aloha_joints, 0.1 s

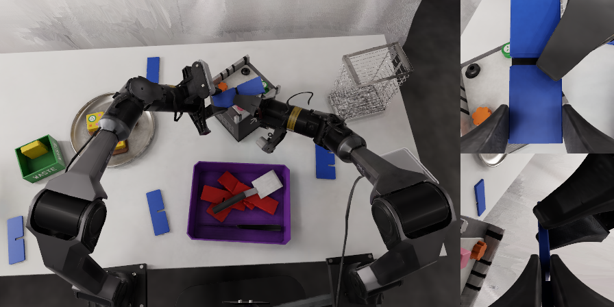R joints 18 102 -59 -65 -49 -66, 404 -22 239, 49 85 -18, -26 34 91, 8. L joints -11 105 -86 -52 50 90, 412 29 232, 30 -71 -64, -95 -24 -18, 42. Camera -2 0 906, 38 1 -93, -4 -100 -2
[-0.200, 1.836, -1.495, -0.911, 0.877, 1.572, 0.43, 0.313, 1.780, -1.027, -1.131, -0.860, -1.157, 0.08]

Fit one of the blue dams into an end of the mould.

[-0.202, 1.838, -1.500, -0.906, 0.883, 1.558, 0.57, 0.311, 1.778, -1.024, -1.127, -0.857, -1.157, 0.00]
